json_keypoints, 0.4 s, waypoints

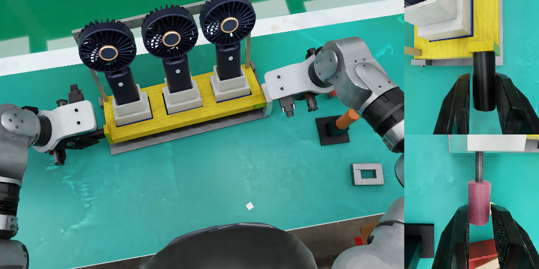R 322 -201 51, 12 16 -98, 99 7 14, 18. L 299 179 60, 7 -51 -86, -100 -8 -3, 19. Camera 98 16 731, 24 -4 -97, -17 -99 0
{"right": {"points": [307.4, -221.1, 168.0, 303.4, -202.6, 48.0, 340.9, -200.0, 53.2]}, "left": {"points": [291.1, 239.6, 162.9, 279.3, 177.4, 59.0, 318.6, 180.4, 60.3]}}

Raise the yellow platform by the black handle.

{"right": {"points": [305.7, -210.7, 168.0, 311.5, -191.2, 49.4, 331.3, -189.9, 52.2]}, "left": {"points": [299.2, 239.9, 171.9, 295.5, 176.6, 69.5, 315.4, 178.1, 69.8]}}
